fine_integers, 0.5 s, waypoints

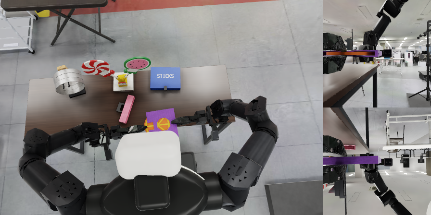R 315 -105 101, -8 100 0, 0 0 100, 15. L 305 36 102, 7 -100 0, 0 0 -100, 7. Camera 38 -32 1269, 30 -2 -95, -11 -99 -1
31538,-10547,10148,779,-21772,-21845,1493,30477,3630,10233,-801,21847,-21822,698

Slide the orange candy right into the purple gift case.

31553,-10526,10144,762,-21775,-21864,0,30597,1801,10197,-851,21835,-21795,0
